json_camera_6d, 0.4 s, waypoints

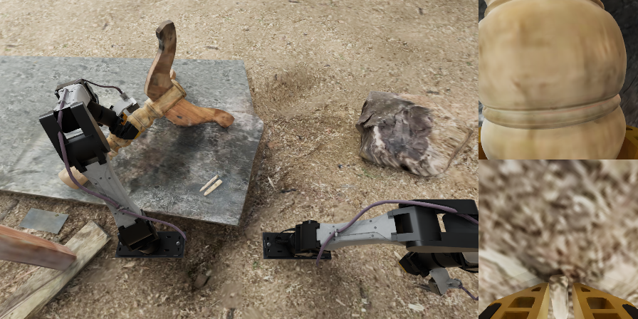R 538 331 814, -16 46 87, -84 41 -37, 15. L -392 -117 933, 50 24 83, 62 57 -54, 72. Camera 838, 0 -49 -87
{"right": {"position": [0.538, 0.331, 0.814], "rotation": [0.525, 0.789, -0.319, -0.836, 0.406, -0.370], "gripper": 0.015}, "left": {"position": [-0.392, -0.117, 0.933], "rotation": [0.603, -0.787, -0.134, 0.621, 0.568, -0.541], "gripper": 0.072}}

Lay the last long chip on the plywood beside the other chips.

{"right": {"position": [0.529, 0.332, 0.826], "rotation": [0.521, 0.800, -0.296, -0.832, 0.400, -0.384], "gripper": 0.000}, "left": {"position": [-0.390, -0.117, 0.944], "rotation": [0.637, -0.754, -0.164, 0.591, 0.613, -0.524], "gripper": 0.031}}
